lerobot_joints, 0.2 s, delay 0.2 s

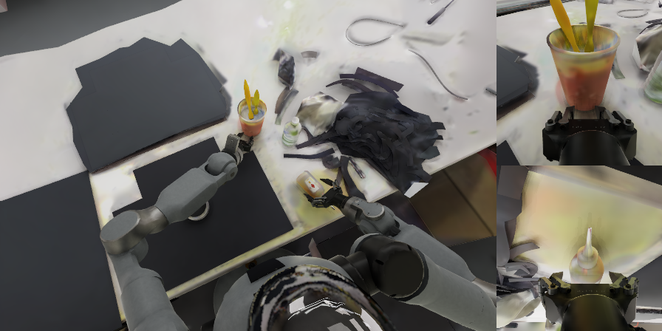R joints -137 48 52 130 -145 15 3, 271 -325 32, 71 20 -67, -27 96 0, 89. L joints 8 -74 63 -75 -78 20 -21, 587 -190 22, 54 -57 -62, -72 -69 0, 40. Camera 99 31 1056, 33 -15 -93, -42 -91 0
{"right_j1.pos": -137.0, "right_j2.pos": 48.1, "right_j3.pos": 52.0, "right_j4.pos": 129.6, "right_j5.pos": -144.6, "right_j6.pos": 15.0, "right_j7.pos": 2.9, "right_grip.pos": 87, "left_j1.pos": 7.5, "left_j2.pos": -74.3, "left_j3.pos": 63.0, "left_j4.pos": -75.4, "left_j5.pos": -77.9, "left_j6.pos": 19.8, "left_j7.pos": -20.9, "left_grip.pos": 39}

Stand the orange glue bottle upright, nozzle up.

{"right_j1.pos": -136.7, "right_j2.pos": 47.6, "right_j3.pos": 51.8, "right_j4.pos": 129.2, "right_j5.pos": -144.6, "right_j6.pos": 15.0, "right_j7.pos": 3.1, "right_grip.pos": 21, "left_j1.pos": 7.5, "left_j2.pos": -74.4, "left_j3.pos": 63.0, "left_j4.pos": -75.2, "left_j5.pos": -77.9, "left_j6.pos": 19.8, "left_j7.pos": -20.7, "left_grip.pos": 40}
